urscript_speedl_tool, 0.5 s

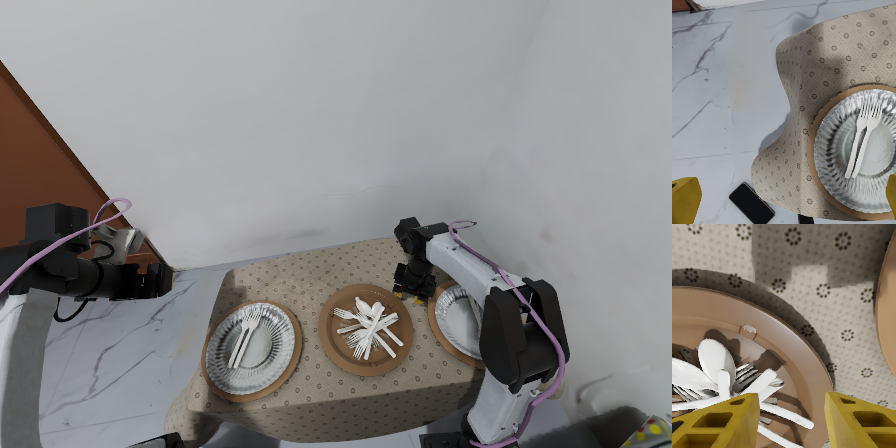R 184 699 388, -3 100 0, 92 3 -38, 33. L -403 492 305, -4 88 46, 100 1 8, 94. Camera 795, -1 73 69, 100 2 0

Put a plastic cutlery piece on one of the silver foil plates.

speedl(in_tool([-0.057, -0.086, 0.000, -0.03, -0.01, 0.18]), a=5) # right
rq_move(167) # right
speedl(in_tool([0.000, 0.000, 0.000, 0.00, 0.00, 0.00]), a=5) # left
rq_move(0) # left
